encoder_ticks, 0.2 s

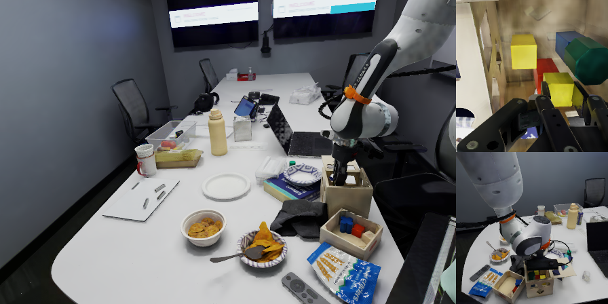R joints -62 27 24 -141 -11 165 -59, 393 -241 99, 5 12 -99, -48 87 8, 29. Camera 86 544 626, 67 -62 -42, -71 -70 -8
1345,2359,2319,442,1923,3922,1373,29

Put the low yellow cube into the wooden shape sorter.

1357,2366,2310,441,1909,3948,1389,1
